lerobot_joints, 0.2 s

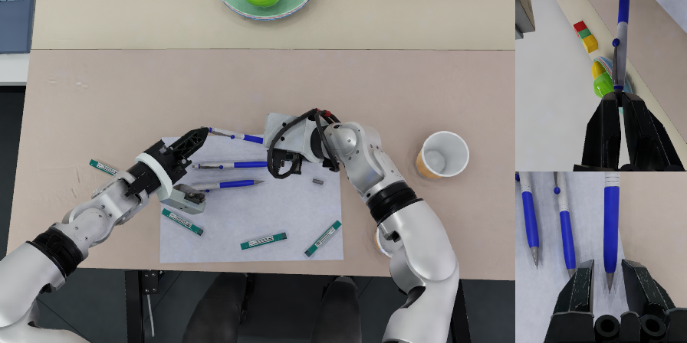R joints -70 -34 61 38 32 8 51, 358 -4 35, 13 70 -70, 99 -11 8, 21. L joints -72 78 -89 -6 29 -3 10, 356 103 101, 69 -63 -37, -1 50 -87, 5. Camera 164 -25 864, 18 5 -98, 3 -100 -5
{"right_j1.pos": -70.4, "right_j2.pos": -33.8, "right_j3.pos": 61.1, "right_j4.pos": 38.1, "right_j5.pos": 31.9, "right_j6.pos": 8.1, "right_j7.pos": 51.3, "right_grip.pos": 26, "left_j1.pos": -71.6, "left_j2.pos": 78.1, "left_j3.pos": -88.5, "left_j4.pos": -6.3, "left_j5.pos": 29.2, "left_j6.pos": -2.8, "left_j7.pos": 9.9, "left_grip.pos": 6}

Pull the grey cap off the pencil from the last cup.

{"right_j1.pos": -69.8, "right_j2.pos": -33.9, "right_j3.pos": 61.0, "right_j4.pos": 37.6, "right_j5.pos": 31.9, "right_j6.pos": 7.8, "right_j7.pos": 51.0, "right_grip.pos": 22, "left_j1.pos": -71.6, "left_j2.pos": 78.1, "left_j3.pos": -88.5, "left_j4.pos": -6.3, "left_j5.pos": 29.2, "left_j6.pos": -2.8, "left_j7.pos": 9.9, "left_grip.pos": 5}
